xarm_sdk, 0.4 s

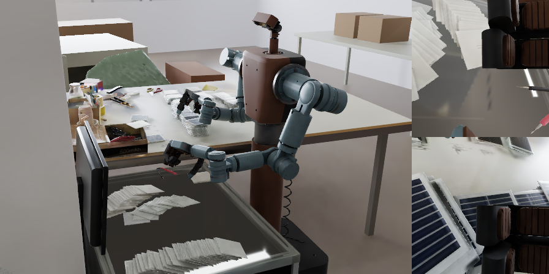R 280 -425 156, 56 -2 -83, 47 83 29, 145, tips -79 -43 124, -125 -204 91, -100 -217 86, -14 -81 62, 5 -92 52. L 461 101 66, 37 20 -91, 54 -84 3, 113, tips -78 58 117, -104 184 107, -78 195 104, -12 83 61, 8 92 53. Camera 942 1738 838, -32 -88 -34, -94 34 0
right.set_servo_cartesian([279.8, -425.3, 156.1, 160.5, 28.3, 140.9])
right.set_gripper_position(847)
right.move_thumb(-78.8, -42.7, 123.6)
right.move_index(-125.4, -203.6, 91.4)
right.move_middle(-100.4, -216.8, 86.3)
right.move_ring(-14.1, -81.5, 61.7)
right.move_little(5.4, -91.7, 52.4)
left.set_servo_cartesian([461.4, 100.7, 65.7, 177.9, -25.1, 33.4])
left.set_gripper_position(652)
left.move_thumb(-77.6, 58.1, 117.1)
left.move_index(-103.7, 184.3, 106.8)
left.move_middle(-78.3, 194.9, 104.1)
left.move_ring(-12.1, 82.5, 60.9)
left.move_little(8.2, 91.7, 52.8)

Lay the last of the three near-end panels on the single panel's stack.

right.set_servo_cartesian([279.8, -425.3, 156.1, 160.5, 28.4, 140.9])
right.set_gripper_position(844)
right.move_middle(-100.6, -217.1, 85.9)
right.move_little(5.4, -91.8, 52.7)
left.set_servo_cartesian([487.1, 106.2, 65.7, 177.2, -26.8, 37.5])
left.set_gripper_position(672)
left.move_index(-103.7, 184.2, 106.9)
left.move_middle(-78.2, 194.7, 104.2)
left.move_ring(-12.1, 82.6, 60.9)
